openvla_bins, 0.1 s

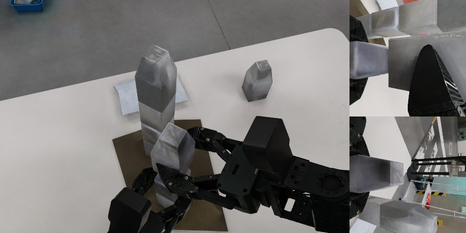R -12 59 535, -79 -18 59, 49 -76 43, 49. L 1 118 647, 44 -47 76, 88 42 -24, 48. Camera 745, 0 -50 -87

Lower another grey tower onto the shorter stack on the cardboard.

127 131 134 127 128 128 102 128 128 128 128 128 128 103
